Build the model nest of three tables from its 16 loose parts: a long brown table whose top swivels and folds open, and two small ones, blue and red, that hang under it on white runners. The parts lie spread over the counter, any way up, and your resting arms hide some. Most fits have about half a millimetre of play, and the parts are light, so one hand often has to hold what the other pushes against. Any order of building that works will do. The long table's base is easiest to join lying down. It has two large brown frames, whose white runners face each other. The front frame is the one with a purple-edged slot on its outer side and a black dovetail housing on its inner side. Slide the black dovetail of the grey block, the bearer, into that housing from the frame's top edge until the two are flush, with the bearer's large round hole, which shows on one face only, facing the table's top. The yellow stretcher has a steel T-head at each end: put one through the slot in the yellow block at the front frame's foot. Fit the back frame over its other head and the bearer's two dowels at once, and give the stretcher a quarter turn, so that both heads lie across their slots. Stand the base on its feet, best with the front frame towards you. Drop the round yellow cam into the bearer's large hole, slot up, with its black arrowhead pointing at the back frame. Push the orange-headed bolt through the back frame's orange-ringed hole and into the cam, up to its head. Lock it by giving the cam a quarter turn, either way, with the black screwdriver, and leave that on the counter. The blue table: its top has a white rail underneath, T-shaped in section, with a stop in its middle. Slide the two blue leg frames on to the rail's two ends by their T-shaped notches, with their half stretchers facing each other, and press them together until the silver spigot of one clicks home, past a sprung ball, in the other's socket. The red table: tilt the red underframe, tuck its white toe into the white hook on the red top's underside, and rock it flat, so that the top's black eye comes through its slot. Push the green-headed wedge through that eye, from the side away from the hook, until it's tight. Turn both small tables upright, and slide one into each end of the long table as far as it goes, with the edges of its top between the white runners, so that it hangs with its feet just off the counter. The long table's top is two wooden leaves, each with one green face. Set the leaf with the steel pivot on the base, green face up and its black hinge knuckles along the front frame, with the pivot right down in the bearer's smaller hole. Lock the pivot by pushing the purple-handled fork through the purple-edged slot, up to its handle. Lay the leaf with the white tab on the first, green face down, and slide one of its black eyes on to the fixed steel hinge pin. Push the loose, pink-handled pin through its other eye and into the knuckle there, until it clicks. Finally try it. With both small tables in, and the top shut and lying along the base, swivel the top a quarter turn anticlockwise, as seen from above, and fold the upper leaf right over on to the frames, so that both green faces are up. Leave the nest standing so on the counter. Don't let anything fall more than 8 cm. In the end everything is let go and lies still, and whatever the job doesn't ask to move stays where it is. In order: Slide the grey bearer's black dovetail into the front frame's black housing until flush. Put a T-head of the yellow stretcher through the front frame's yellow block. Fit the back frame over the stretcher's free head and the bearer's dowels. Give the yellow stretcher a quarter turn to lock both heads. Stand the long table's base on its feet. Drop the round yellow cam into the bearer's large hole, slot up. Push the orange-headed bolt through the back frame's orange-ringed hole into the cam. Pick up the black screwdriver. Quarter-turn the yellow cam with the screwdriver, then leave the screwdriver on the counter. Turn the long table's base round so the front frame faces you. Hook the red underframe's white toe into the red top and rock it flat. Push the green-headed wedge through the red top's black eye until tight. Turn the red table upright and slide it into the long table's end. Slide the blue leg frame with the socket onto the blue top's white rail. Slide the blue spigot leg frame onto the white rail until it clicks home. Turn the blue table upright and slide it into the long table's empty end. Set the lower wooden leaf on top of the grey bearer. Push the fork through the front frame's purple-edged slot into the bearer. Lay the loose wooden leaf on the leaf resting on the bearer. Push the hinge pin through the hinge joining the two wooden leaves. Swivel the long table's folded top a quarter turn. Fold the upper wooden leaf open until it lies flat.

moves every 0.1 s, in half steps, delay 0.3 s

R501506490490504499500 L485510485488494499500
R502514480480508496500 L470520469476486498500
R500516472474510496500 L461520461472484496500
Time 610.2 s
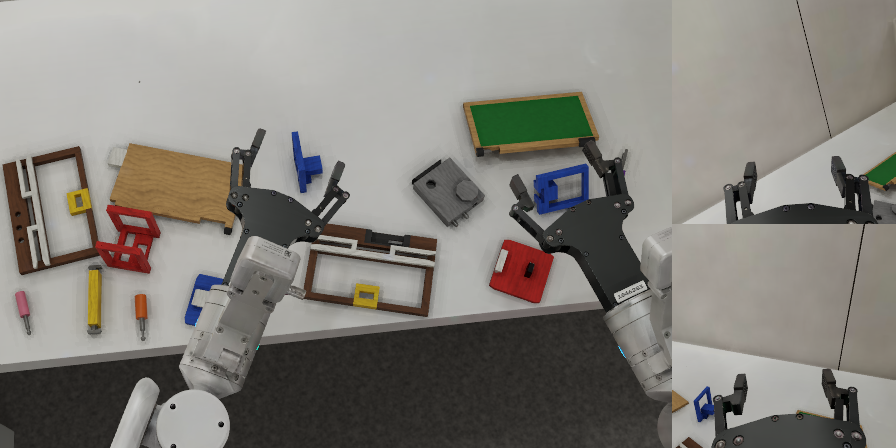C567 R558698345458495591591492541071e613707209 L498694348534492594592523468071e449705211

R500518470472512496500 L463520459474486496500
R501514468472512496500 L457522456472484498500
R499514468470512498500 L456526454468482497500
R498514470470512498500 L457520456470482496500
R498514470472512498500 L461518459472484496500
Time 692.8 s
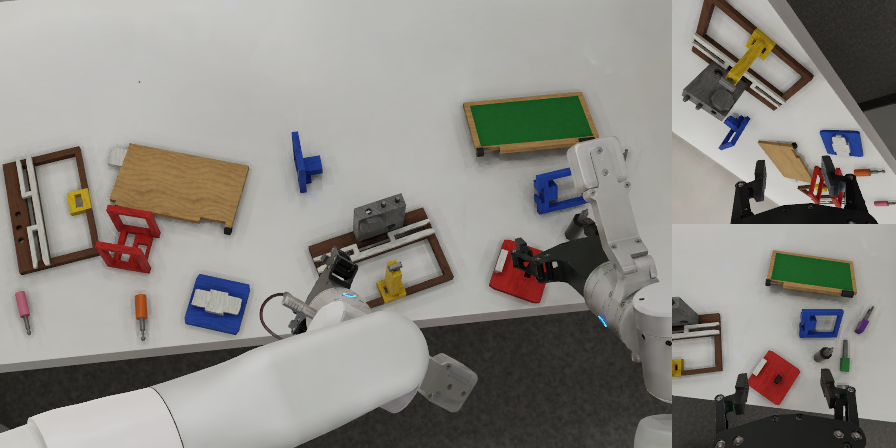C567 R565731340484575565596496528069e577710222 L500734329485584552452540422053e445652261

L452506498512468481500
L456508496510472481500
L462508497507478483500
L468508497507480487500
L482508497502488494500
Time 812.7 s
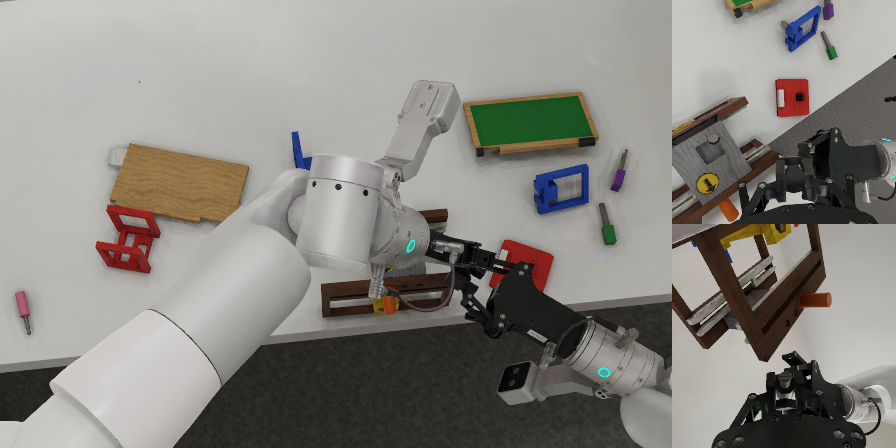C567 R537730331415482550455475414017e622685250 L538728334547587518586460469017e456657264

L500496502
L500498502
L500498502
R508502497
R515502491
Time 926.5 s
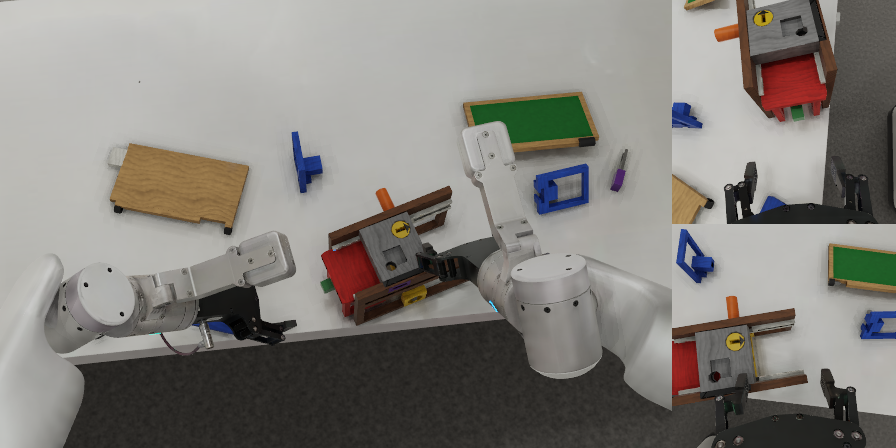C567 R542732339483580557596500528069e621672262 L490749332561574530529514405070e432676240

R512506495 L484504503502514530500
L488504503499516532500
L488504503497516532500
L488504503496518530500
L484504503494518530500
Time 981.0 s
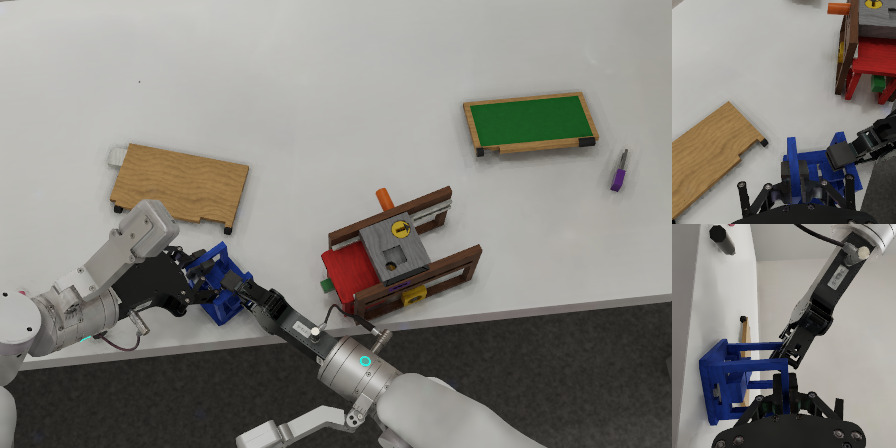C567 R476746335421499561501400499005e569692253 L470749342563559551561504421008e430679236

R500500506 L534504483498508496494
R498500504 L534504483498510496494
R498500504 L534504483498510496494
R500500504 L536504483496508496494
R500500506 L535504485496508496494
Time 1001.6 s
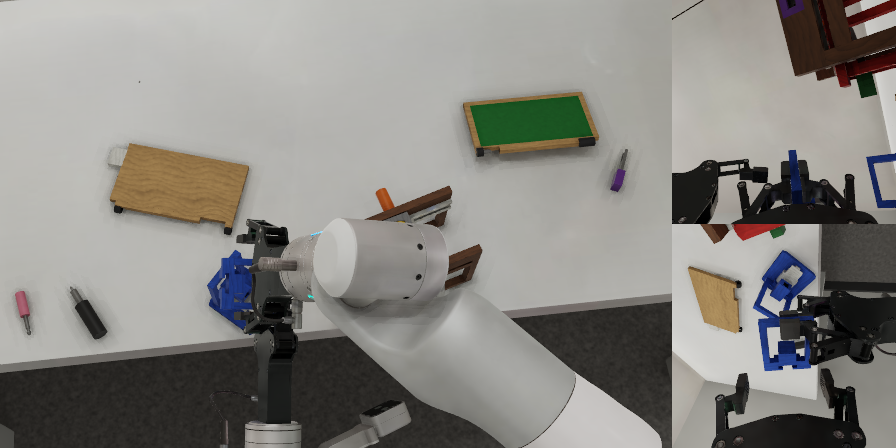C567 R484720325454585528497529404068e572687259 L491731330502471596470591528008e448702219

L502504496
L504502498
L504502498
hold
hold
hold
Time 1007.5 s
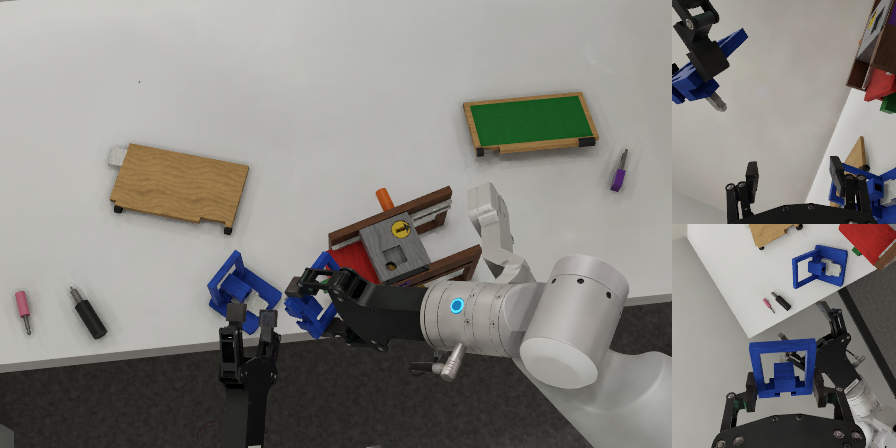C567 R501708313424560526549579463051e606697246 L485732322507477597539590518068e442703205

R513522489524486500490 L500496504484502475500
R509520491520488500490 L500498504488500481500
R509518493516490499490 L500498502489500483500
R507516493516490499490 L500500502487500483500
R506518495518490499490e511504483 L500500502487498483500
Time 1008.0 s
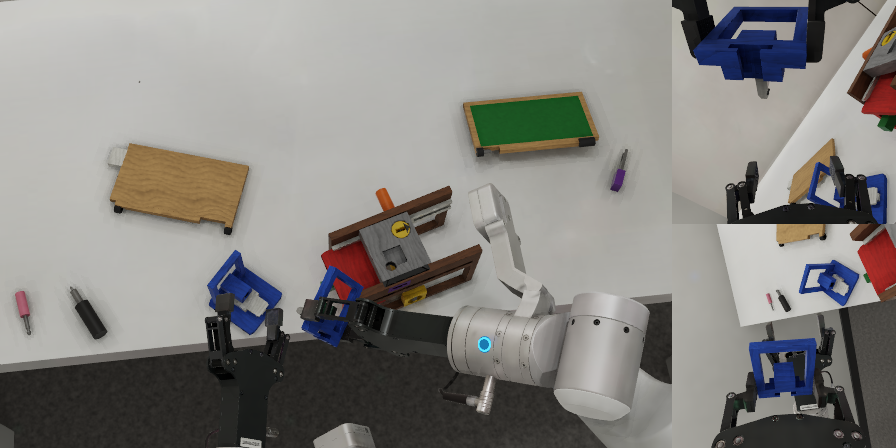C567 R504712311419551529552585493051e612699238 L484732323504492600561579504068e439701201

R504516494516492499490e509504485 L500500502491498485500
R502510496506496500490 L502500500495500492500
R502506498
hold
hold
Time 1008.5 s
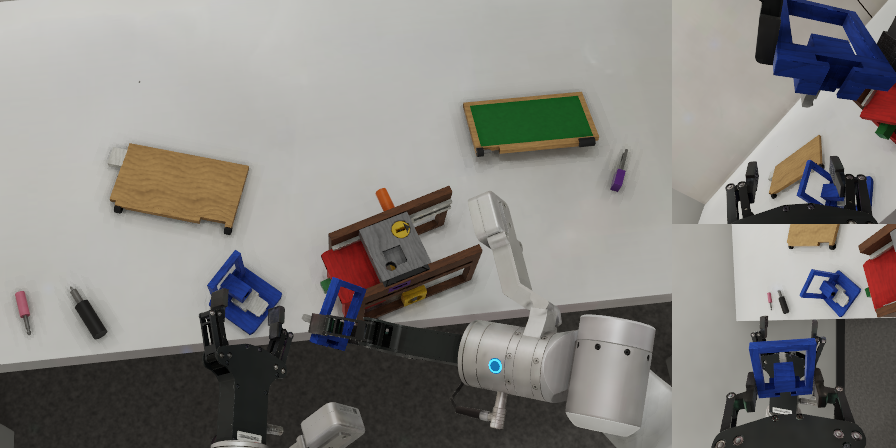C567 R506715311417547530552585509051e616699235 L484732324503501600572570497068e438701199

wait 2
R502512496514492499490 L500500504491498487500
R506522495530486498490 L498500506482494472500
R511534493532486497490 L500496506481492468500
R509536493532488499490 L502496506481492468500
R508538495532488499490 L503496506481490468500
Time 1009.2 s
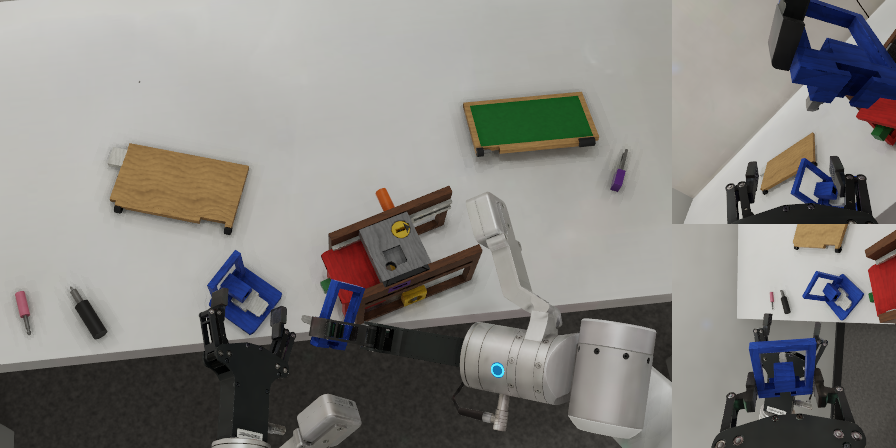C567 R506716310415544530551584519051e617699234 L484732324502507600577564494068e438701199

R508540495532488497490 L501496508480488470500
R506538498534490497490 L503496508480486470500
R504538500534490497490 L501496508482486470500
R502540500534492497490 L503498508482484470500
R500540502537492495490 L501498508480482472500
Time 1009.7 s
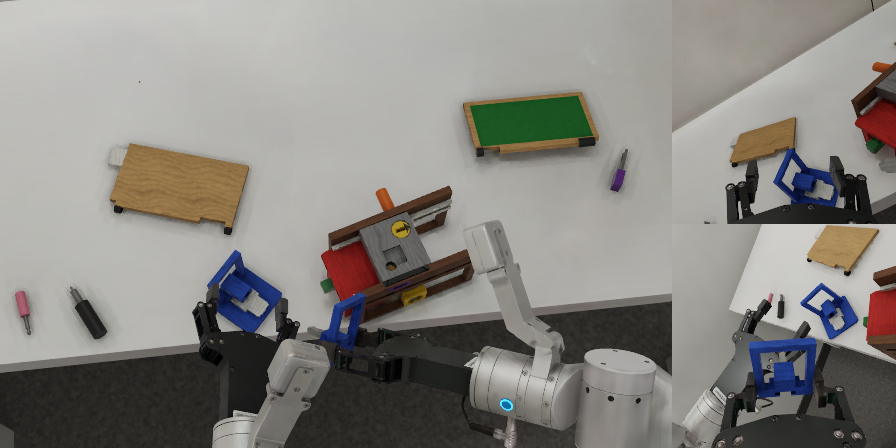C567 R507724310412535533548572550051e623698231 L483733326497527596592539493068e442703198

R496542504535494495490 L501496510480480472500
R493542507535494495490 L499494512482480472500
R487540509537496495490 L501494512484478475500
R485542513537498495490 L499496512484476475500
R477546516535500495490 L501498512482476474500
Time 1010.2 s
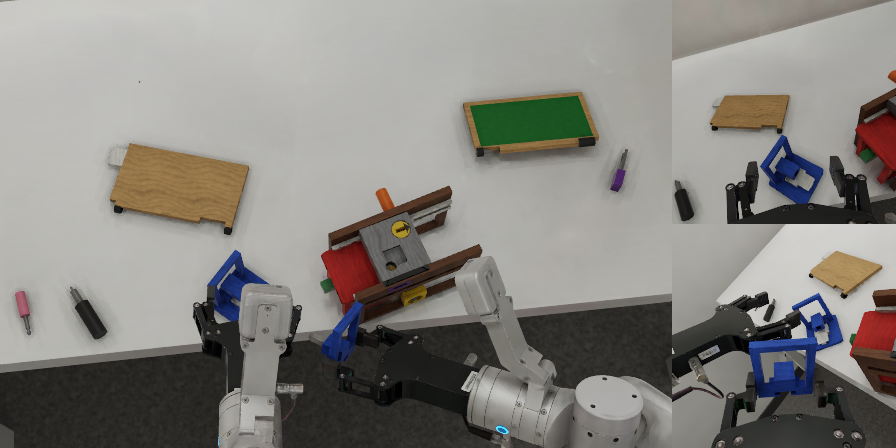C567 R507734310411527537545549574051e623697231 L483734327491546588599514503068e452707200

R472546522537502493490 L499500512482474476500
R462544529533504493490 L501500512484476481500
R455542536527508492490 L501502512485478483500
R459530531521508494490 L501500510489482487500
R455522532512510495490 L503500508491482489500e515494533
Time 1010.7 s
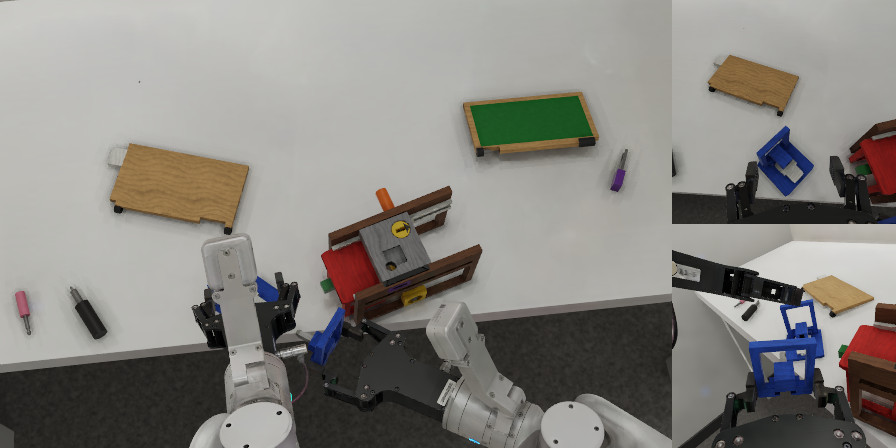C567 R503746315412519544547519586051e614701234 L482735329485563576597495524068e468711206

R450522542508512495490 L501502508489482489500e507492537
R442518545508512495490 L497500512489482491500
R460508529506508497490 L501498508495488494500
R479496508 L503502508491484491500
R496496502e494502498 L500504506493486493500e500492528
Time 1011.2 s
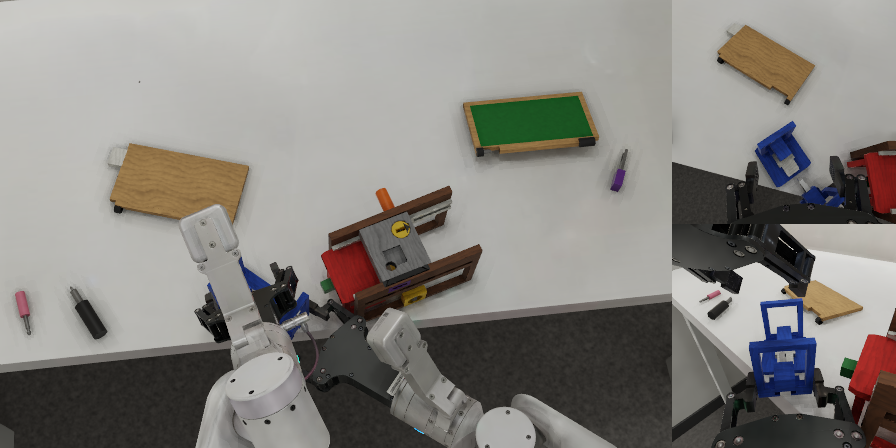C567 R493755325418518555556503583051e598704238 L481737331480573565590488541068e477710214

L505502512491482489500e505488539
Re498500498 L493504507492488497500e498490528
Re498500500 L505494508e489494515
L498506506492486497500
Re500500500 L496506506492486497500e504490528
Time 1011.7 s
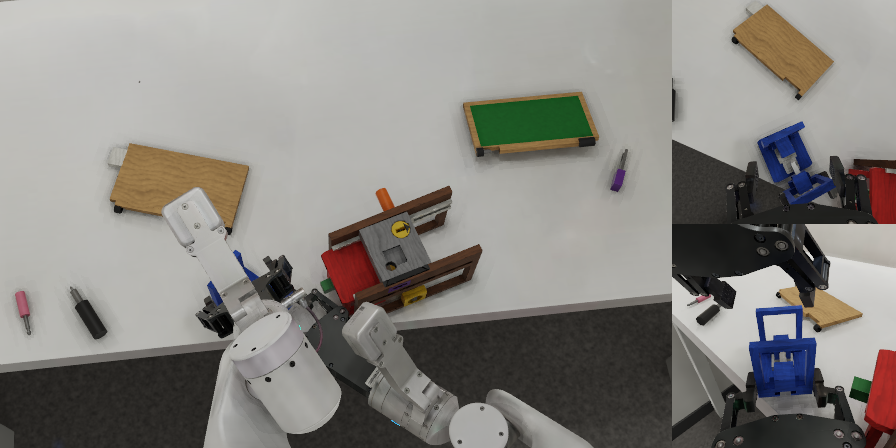C567 R490755327420517557558501581051e592704239 L481738332477580555583486555068e481708221

Re500500500 L507496507e487494517
Re500500500 L498496502e475498508
Re500500500 Le475498508
hold
L500496502
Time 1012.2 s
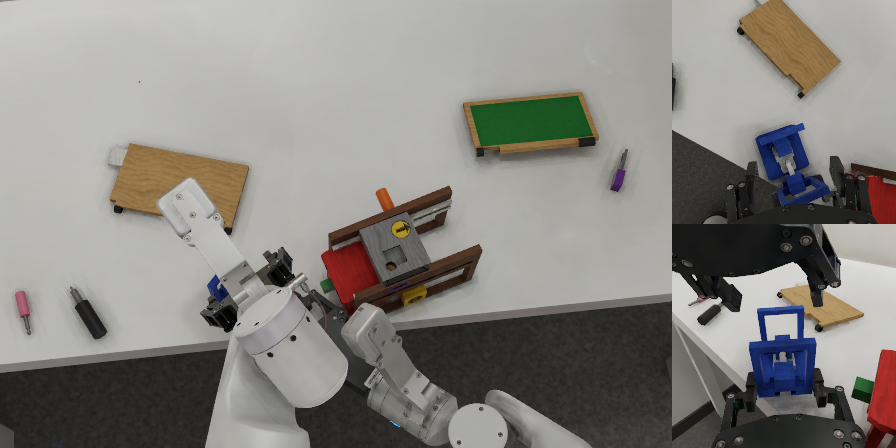C567 R489755327420517557558501581051e592704239 L481739333475583550578486561068e480707225

hold
hold
hold
hold
hold
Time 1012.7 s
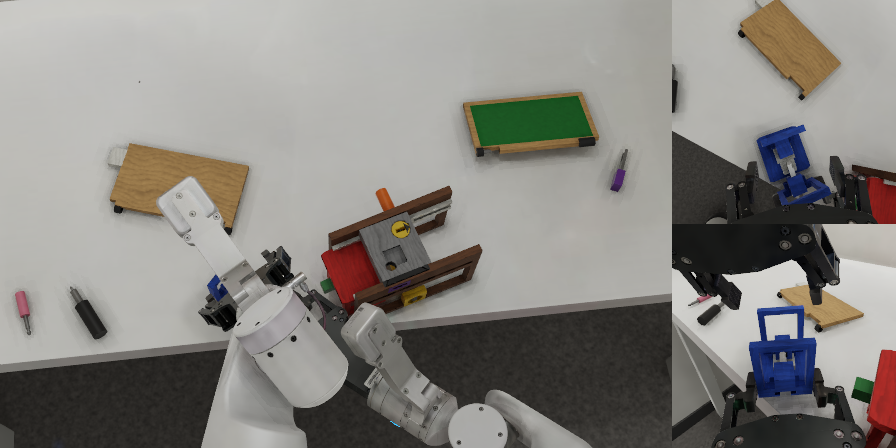C567 R489755327420517557558501581051e592704239 L481739333475582551578487561068e477706226

hold
hold
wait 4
L476490500498508502460
L454478498496516502460
L456486498496524504466
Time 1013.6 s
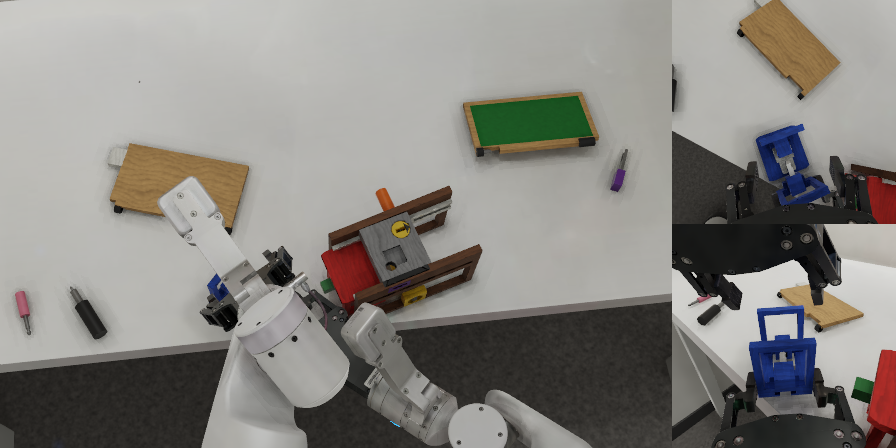C567 R489755327420517557558501581051e592704239 L481739333475582551578487561068e476706226

L480502500494532503485
L490512499494536503495
L488512501494534503500
L488512501494534505500e425480506
L490512501496536504500e413470509
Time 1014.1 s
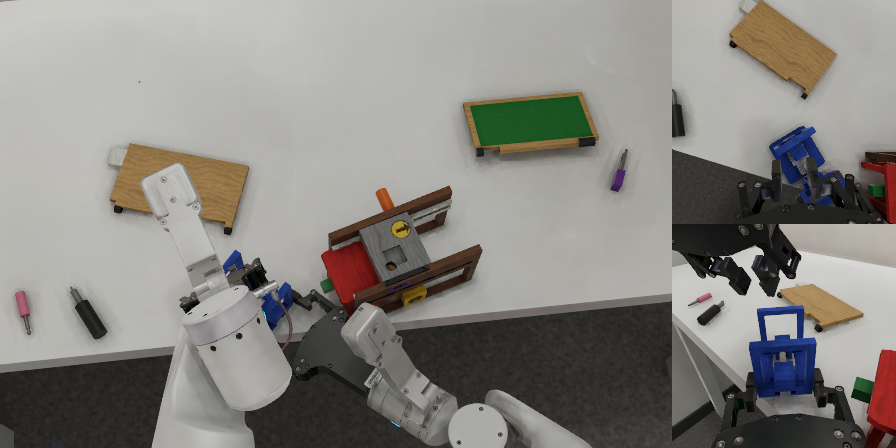C567 R489755327420517557558501581051e592704239 L476738332485585551590491542023e468706226

L484512501496536506500
L486512499496536506500
L490512501498536506500e413448511
L486514499498536506500e409436513
L482512499500538506500
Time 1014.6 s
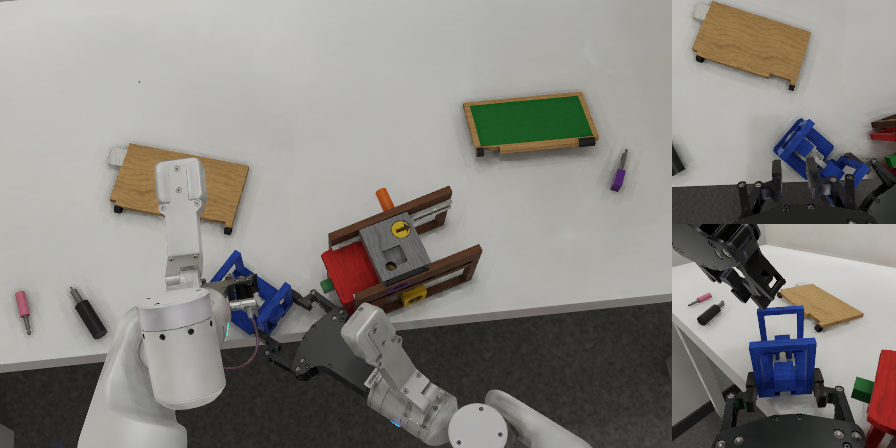C567 R489755327420517557558501581051e592704239 L474741332499587550599494511023e450700227

L484512501500536506500
L486512501500536506500
L490512501502536504500e450430518
L486512499502536504500e457434517
L482512499502536504500
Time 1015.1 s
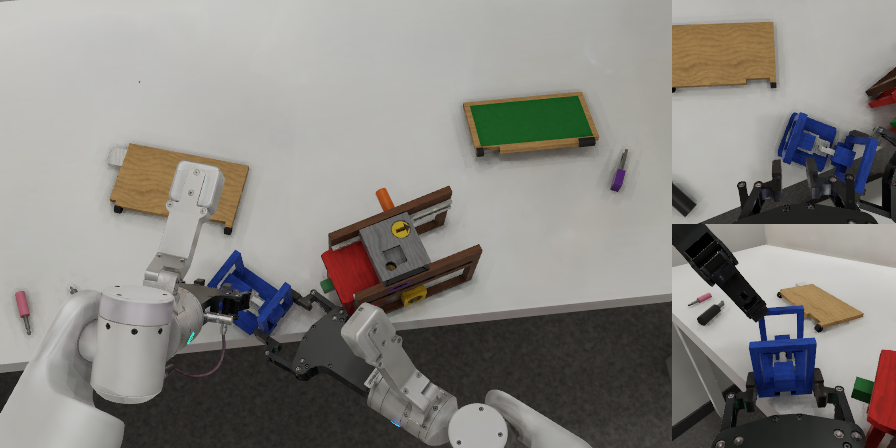C567 R489755327420517557558501581051e592704239 L473745332514588546597497477023e432686230

L490506501502520502500
L492508501502520502500
L498510500504532500500
L490508499502520502500
L492502499
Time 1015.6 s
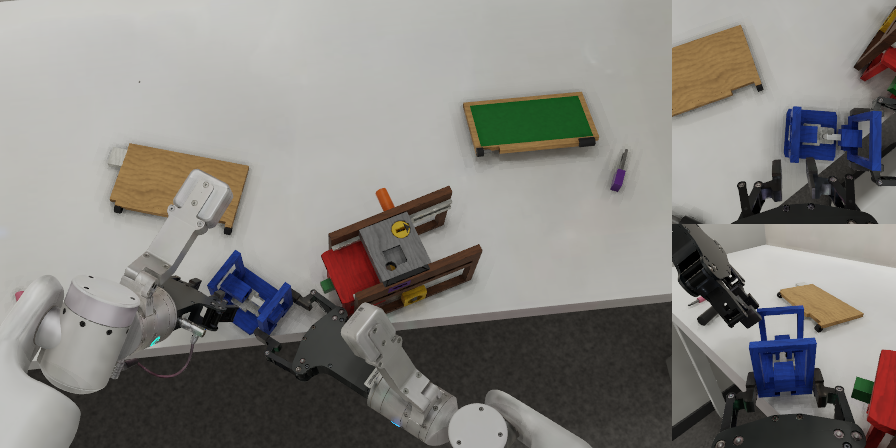C567 R489755327420517557558501581051e592704239 L471747332525587543587499450023e424674233

hold
hold
hold
hold
L506514504
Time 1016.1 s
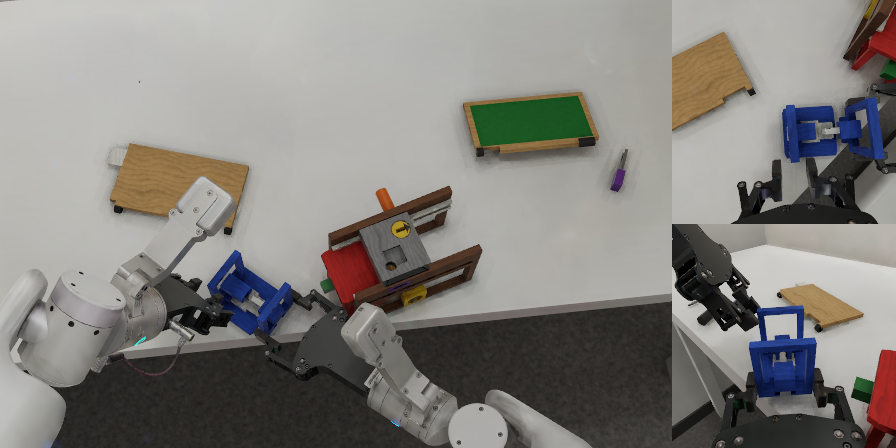C567 R489755327420517557558501581051e592704239 L470748332529587541581501441023e424671235

L509524509
L513522507
L510520503
L510518503
L510516503
L510516503
L508514503
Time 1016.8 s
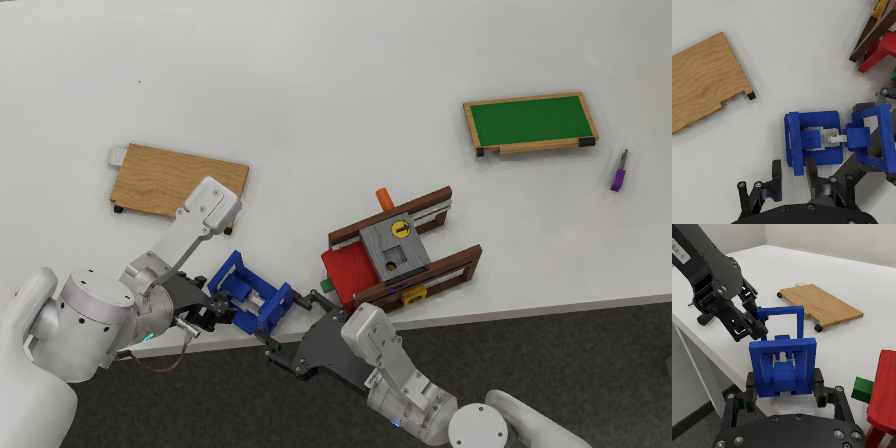C567 R489755327420517557558501581051e592704239 L471752334529587541581501441023e426673237

L508512501
L508512501
L506508498498502498477
L506504498498502498477
L502500500500500500488
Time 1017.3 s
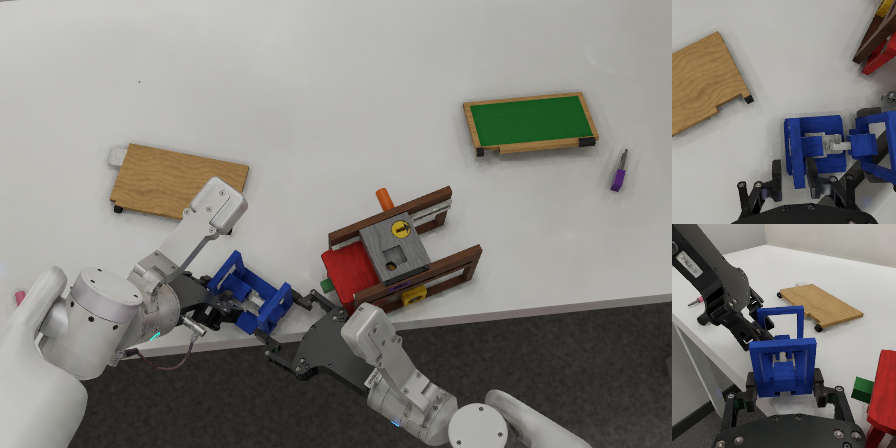C567 R489755327420517557558501581051e592704239 L472755336529587541581501441023e428674238

L504500500500500500494
L504500500500500500494
L504500500500500500494
hold
hold
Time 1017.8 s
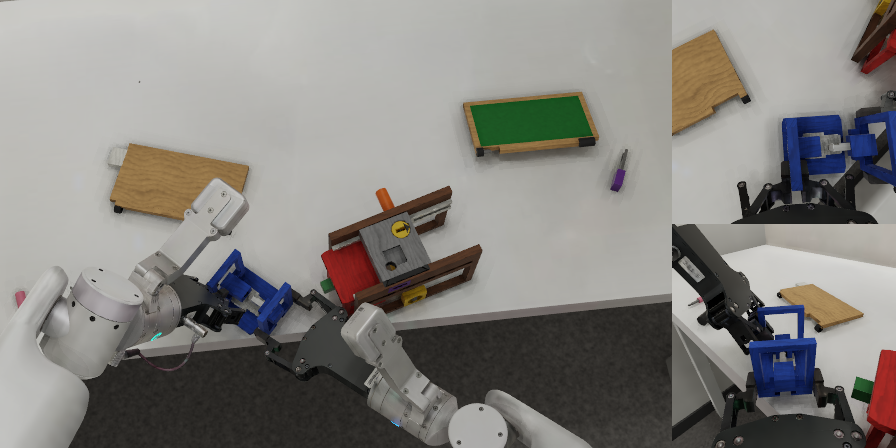C567 R489755327420517557558501581051e592704239 L473756335529587540580500440007e428674238

hold
hold
R498506502500502500490
R496510506500504500490
R496510506
R498506502
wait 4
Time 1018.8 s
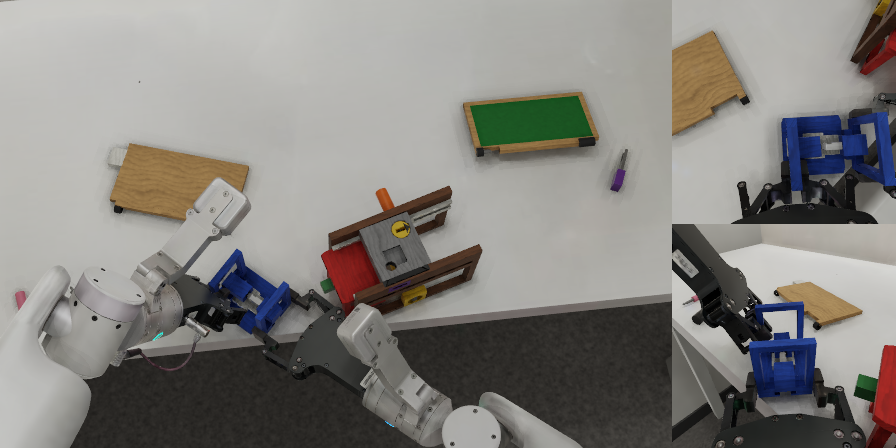C567 R489757328421517559560501580051e589704240 L473756335529587540580500440007e428674238

R502500500
R500502500
R500504502
R496504504
R494500505
R496500504
hold
R500500502
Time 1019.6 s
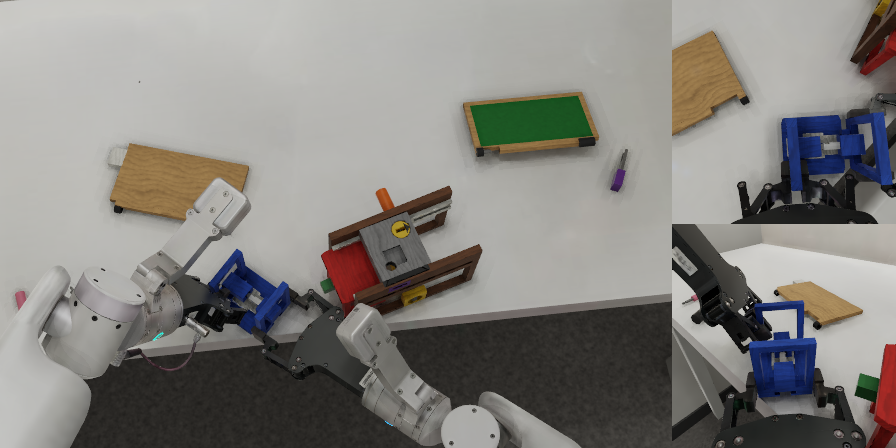C567 R488757328421517559560501580051e588704240 L473756335530587540580500440007e429674238

R500500504
R498500502
R496500500
Re499494510
R496500500e501494512
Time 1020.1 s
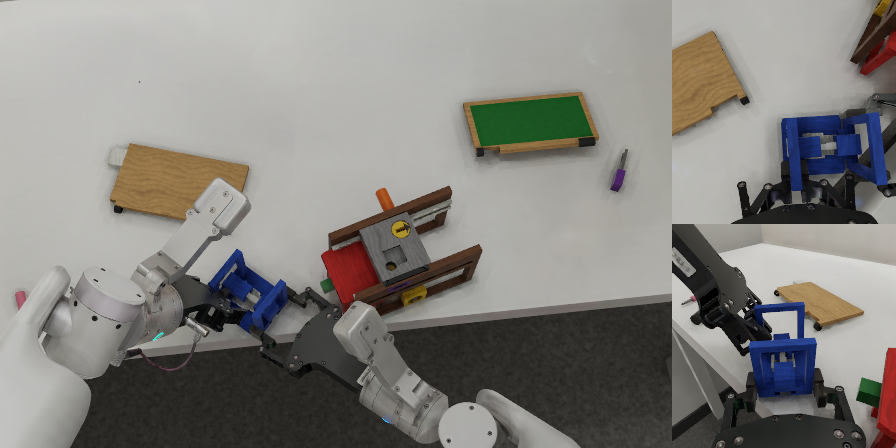C567 R488757329421517558560501580051e588703241 L473756335530587540580500440007e429674238

R498500502
hold
R494500505
R489500507
R492500505
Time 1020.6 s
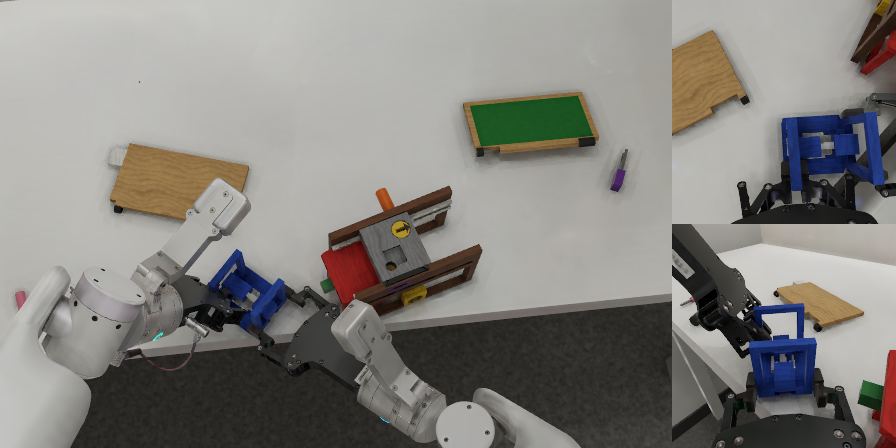C567 R487757329421517559560501580051e587703242 L473756335529587540580500441007e429674238

R492500505
R489500507
R494500505
R491500507
R500500500 L504500496
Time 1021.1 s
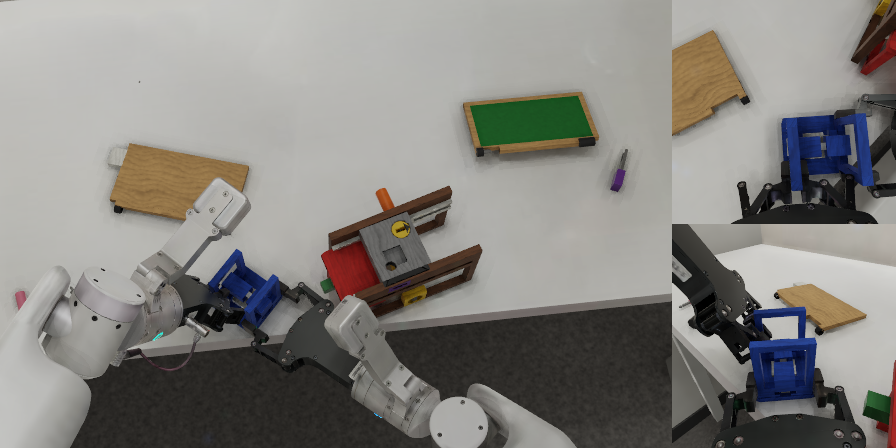C567 R486757330421517559560501580051e585702243 L473756335529587540581500441007e428674238

R500500500 L506500497
L508502497
L506502497
L506500497
L506500497
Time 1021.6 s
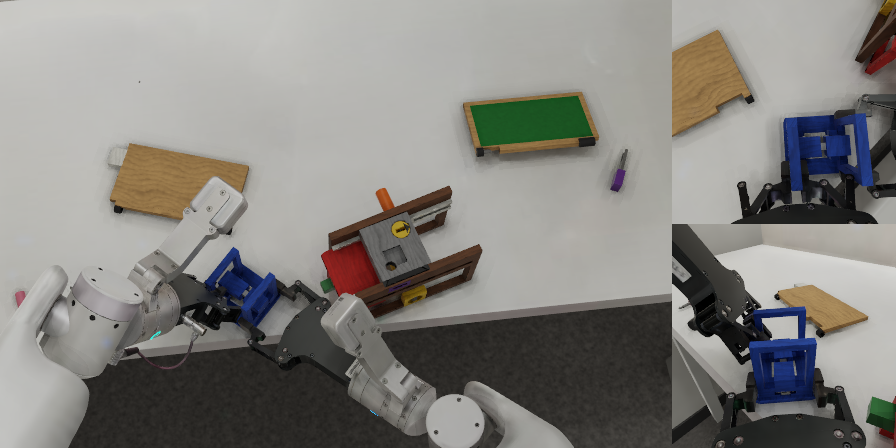C567 R485757331421517558560501580051e584702243 L472756336529587541581501441007e428674238

R498500502 L508500495
R496500504 L511500493
R496500506 L513502493
R496500506 L517502491
R496500506 L519502490
R494500505 L521502486
R494500505 L523502484
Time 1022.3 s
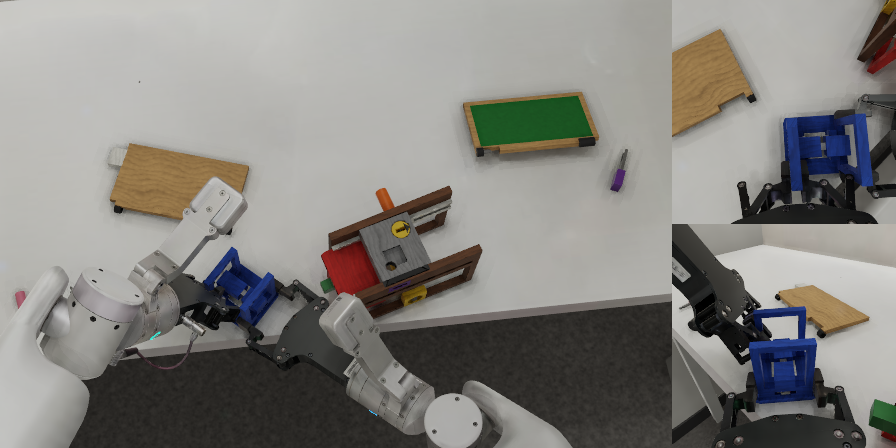C567 R484757331421517558559501580051e583701244 L471756336528587541581502441007e428674238

R496500506 L527504484496504496494
R498500506 L529504484497504494494
R498500506 L529504484497504494494
R500500506 L531504484497504494494
R500500506 L531504484497504494494
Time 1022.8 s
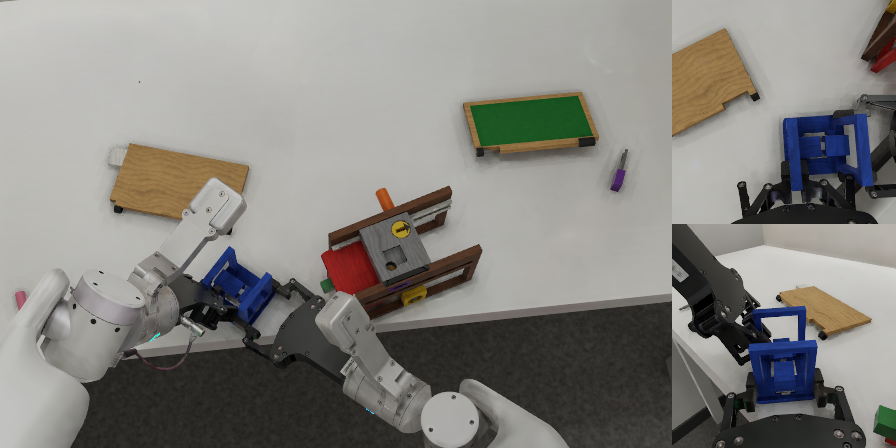C567 R483757331420517558559501581051e581701244 L471755336526587542581504442007e428674238

R500500506 L531506484497504494494
R500500504 L531506484495504494494
R500500504 L532506483495504494494
R500500504 L532506483495504494494
L523504488496504496494
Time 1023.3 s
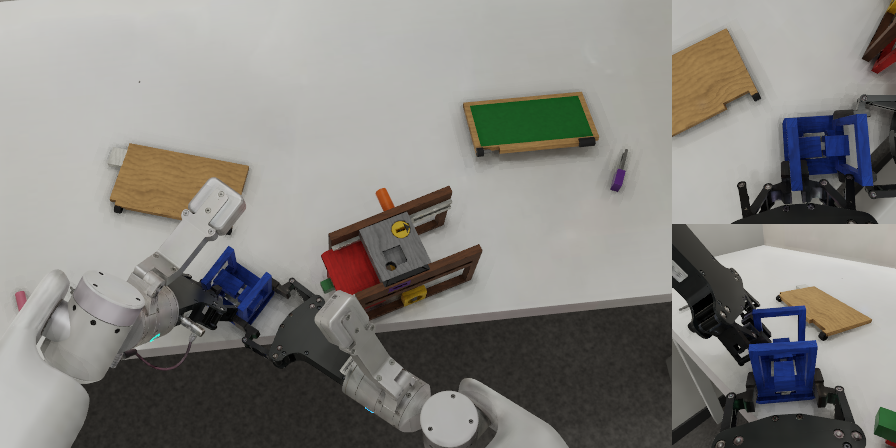C567 R483757332420517558559501581051e581701244 L471755336526587543582504443007e428674237

R500500504500500500490 L515502493498502498494
R500500502 L508502497
L502502498500500500494
R500500502500500500521 L502502498500500500517
R500500502500500500521 L504502498500500500517
R500500502500500500518 L502502498500500500513
R500500500500500500505 L496502500
L494502502
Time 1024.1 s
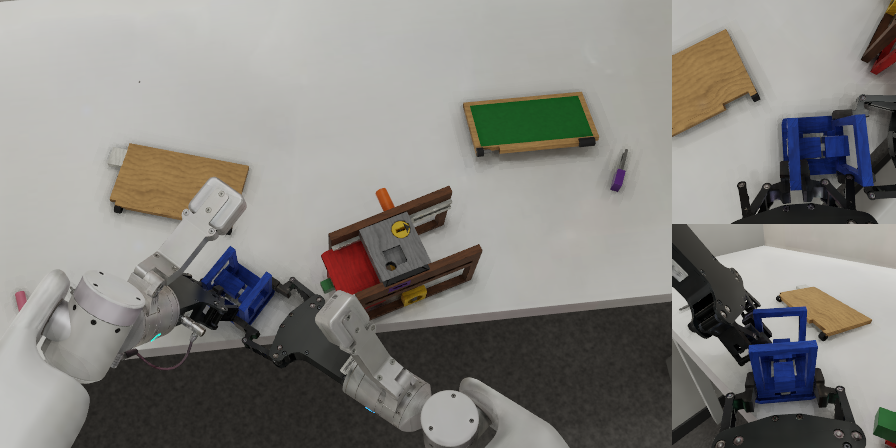C567 R483757332420517558559500581059e581701244 L471755336527586543582503442015e428674237

L492502501
L492502501
R506500495 L492494497
R513498489 L491486493
R521502484 L491478491
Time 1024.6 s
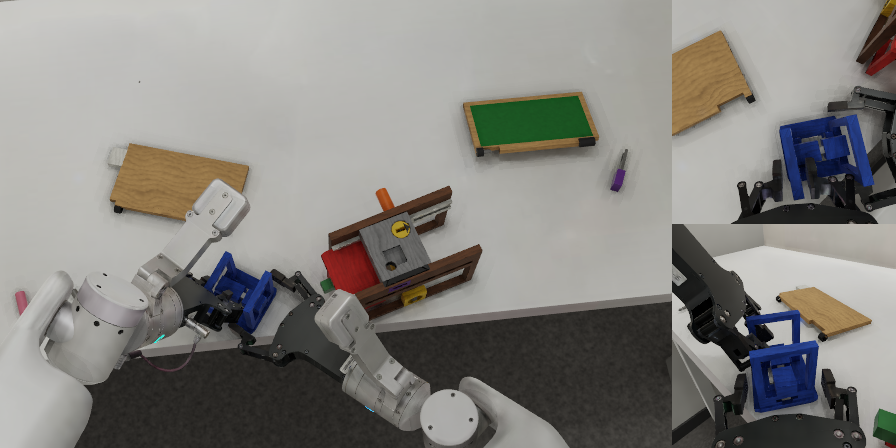C567 R483757332420517558559500581070e581701244 L472756336527586542582503442022e428674237

R521502484 L493478491
R519502486 L493480493
R515502487 L492484495
R513502487e524498502 L492484495
R513502489e524498502 L494484496
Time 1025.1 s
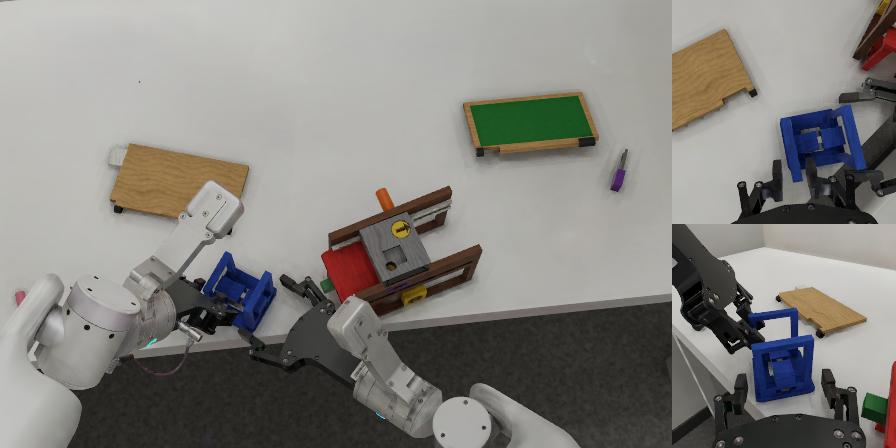C567 R486756330420516558559501581070e587702243 L470752334526587542582503442022e425673235

R515498491 L494484496
R513498493 L494486498
R506504495 L496490500
R502504496 L498494502
L498496504
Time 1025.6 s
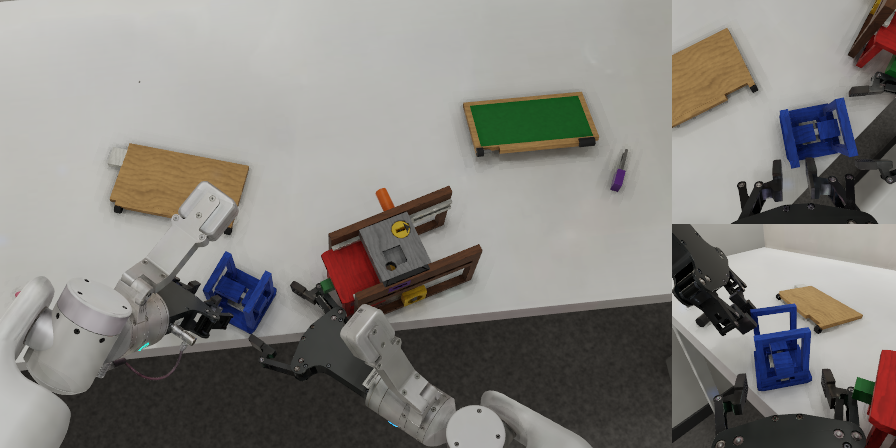C567 R489755327420516558559501581070e592702242 L469749332526587542582503442022e423672234

L498496504
R500504498 L498496502
L500496502
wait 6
R502478478 L493486487504500498540
R506458456 L488470477508498495540
R508452448 L484470471508498495536
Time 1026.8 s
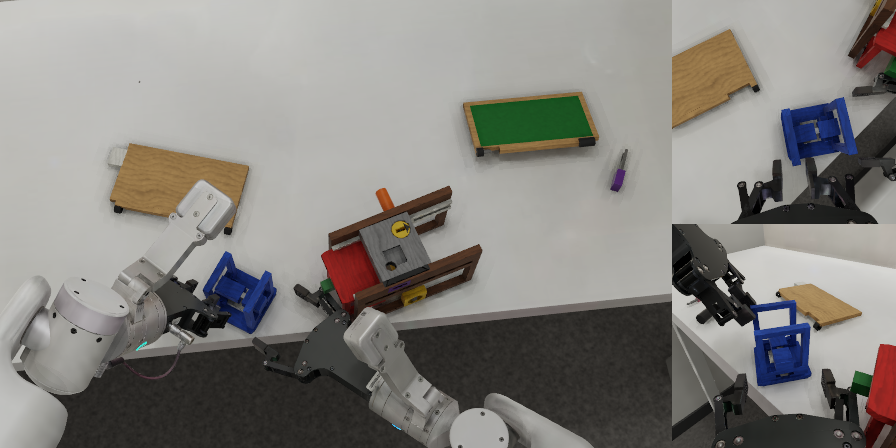C567 R490756327420517558559500581070e594702241 L469748332526587543582503442022e422671232

R510450453 L496486476511498493517
R510444455 L505500482515496489507
R510440455 L508510481517494487500
R508464471 L503510484509496493500
R518478471 L505518482513498489500
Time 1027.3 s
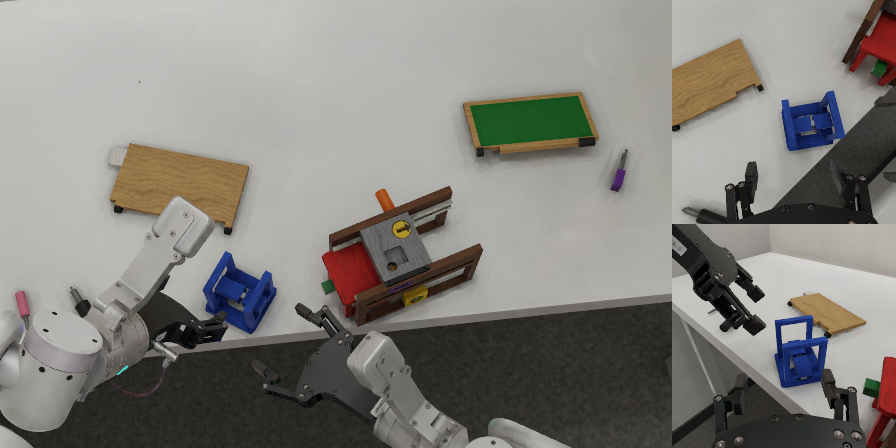C567 R491745317420517558559500581070e605702237 L468742328530581551583504445069e417670224

R531478464 L513518487523496484500
R523506494 L510536479519494486500
R510536531 L513532487515496487500
R502540544 L511528493511498489500
R501524538 L510524495509498491500
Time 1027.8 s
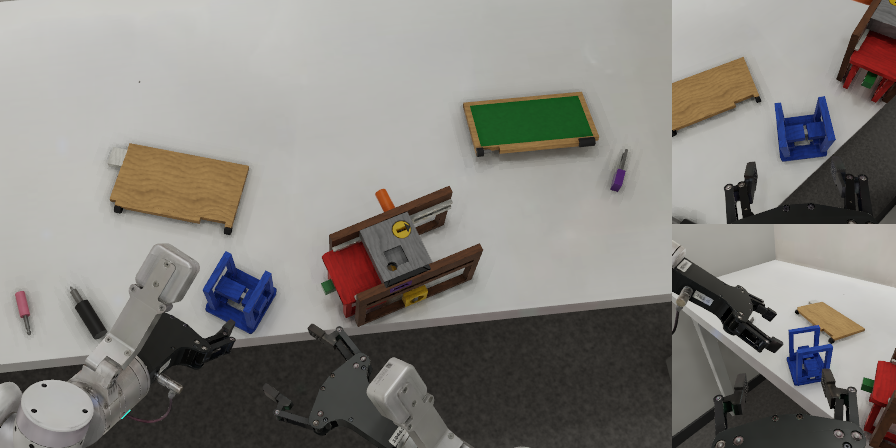C567 R495738309420517558559500581070e614701234 L470744326536566565586504449070e415672216

R500510522 L514526501507500493500
R499498510 L515528507504500494500
R498494504 L517524509504500494500
R500494504 L516522505
R500494504 L514520503502500496500
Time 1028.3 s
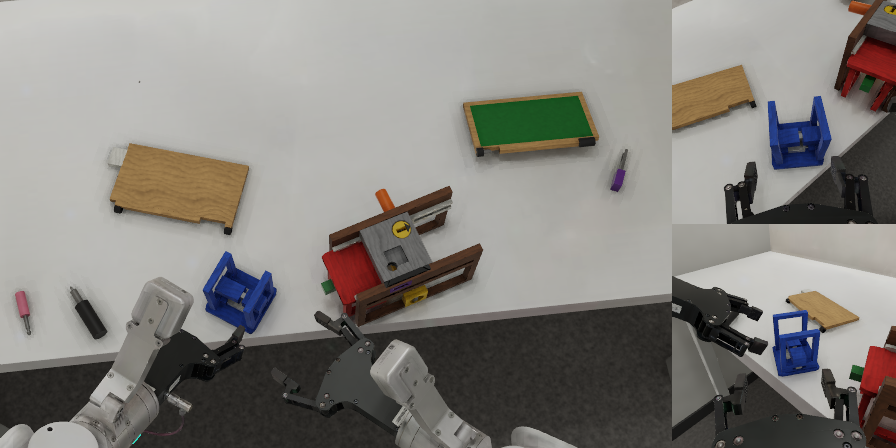C567 R496745315420517558559500581070e610702236 L472749326540556573587502451070e417677213

R500494504 L514518503
R500496504 L512518501502502498500
R500496502 L512516501502502496500
L512518501
L510514499
